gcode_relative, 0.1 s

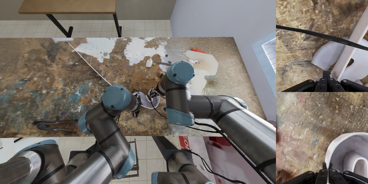R 436 -178 42, 0 0 -100, -42 91 0, 5. L 349 -57 42, -4 -26 -96, 99 -15 0, 0. Camera 318 -43 565, 25 -1 -97, -1 -100 0

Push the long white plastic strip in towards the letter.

T1 G91 G1 X0.0 Y0.0 Z0.0 A0.0 B0.0 C0.0 S0.0
T2 G91 G1 X-2.7 Y0.2 Z0.0 A0.0 B0.0 C1.0 S0.0
